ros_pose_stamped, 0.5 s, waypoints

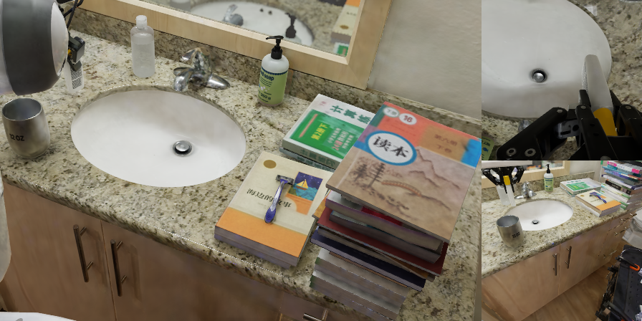R 0 701 178, 21 25 -95, -79 61 -2, 22. Camera 210 -266 813, 13 72 -68, 99 -10 8
pose: {position: {x: 0.0002, y: 0.7011, z: 0.1780}, orientation: {x: -0.438, y: 0.883, z: 0.065, w: 0.152}}
gripper: {position: 0.0223}

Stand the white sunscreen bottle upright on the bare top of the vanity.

pose: {position: {x: -0.0784, y: 0.7707, z: 0.1203}, orientation: {x: -0.486, y: 0.857, z: 0.084, w: 0.149}}
gripper: {position: 0.0001}
